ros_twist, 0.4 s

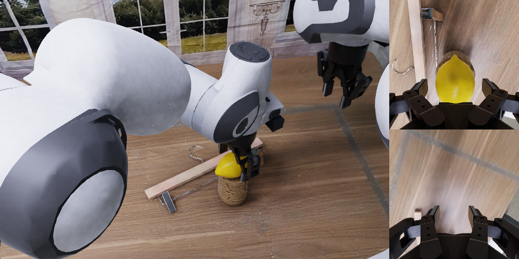R 471 -409 254, -11 -6 -99, -94 -33 12, 45. L 404 -163 138, 0 1 -100, -94 -34 0, 84. Camera -89 13 879, 63 -11 -77, -17 -99 0

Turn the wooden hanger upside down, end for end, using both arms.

right_twist: {linear: {x: 0.000, y: 0.000, z: 0.000}, angular: {x: 0.00, y: 0.00, z: 0.00}}
right_gripper: {position: 0.045}
left_twist: {linear: {x: 0.000, y: 0.011, z: 0.095}, angular: {x: 0.00, y: 0.00, z: 0.00}}
left_gripper: {position: 0.085}
